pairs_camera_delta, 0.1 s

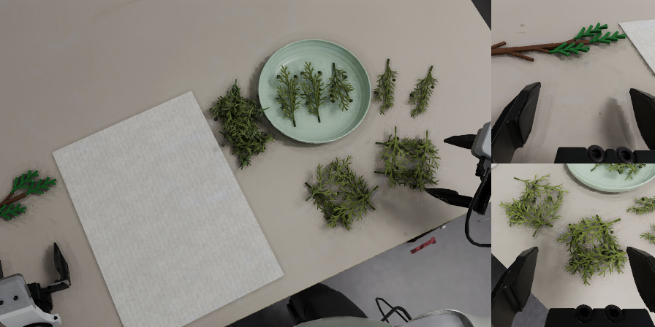R 299 4 863, -74 -15 66, 43 -86 29, 82. L -345 147 896, -29 -79 54, 96 -24 17, 82. Camera 926, 0 -29 -96

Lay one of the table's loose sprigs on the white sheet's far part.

R: position x=+3 y=-3 z=-3 rotation rx=+0.9 ry=+0.2 rz=+0.7 | L: position x=+21 y=-11 z=-26 rotation rx=+2.5 ry=+3.4 rz=+3.7 grip=-4
